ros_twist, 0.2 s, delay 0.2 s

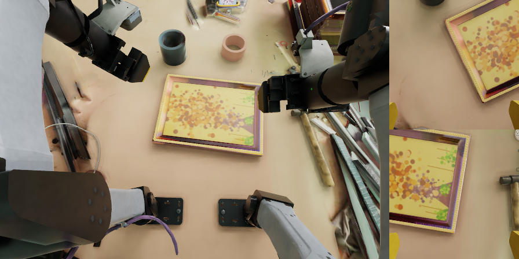R 239 -183 219, 36 3 -93, 7 -100 0, 93. L 315 181 238, 31 -19 -93, -51 -86 1, 93. Camera 34 13 570, 35 2 -94, 2 -100 -1

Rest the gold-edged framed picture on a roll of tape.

right_twist: {linear: {x: -0.046, y: 0.010, z: -0.083}, angular: {x: 0.01, y: 0.07, z: 0.11}}
right_gripper: {position: 0.093}
left_twist: {linear: {x: 0.056, y: -0.011, z: -0.071}, angular: {x: 0.05, y: 0.06, z: -0.71}}
left_gripper: {position: 0.093}
